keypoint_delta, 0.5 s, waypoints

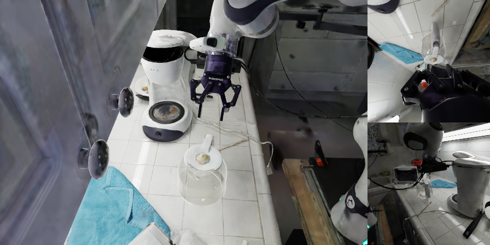R 72 462 556, -16 76 -63, 97 0 -24, 58. Camera 681, 0 66 75, 100 0 0

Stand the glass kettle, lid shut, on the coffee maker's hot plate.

R510543524501497497491497497
